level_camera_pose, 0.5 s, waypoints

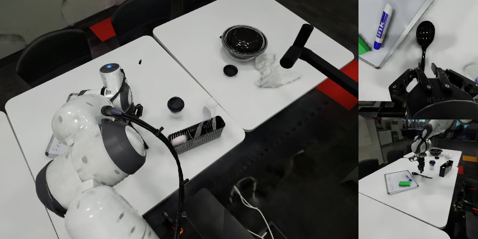R -221 937 521, 7 99 -10, 80 1 61, 39. Camera 998, 0 86 50, 100 0 0
R445734380507599490580501561039

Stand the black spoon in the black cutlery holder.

R441733383509599489581500559039
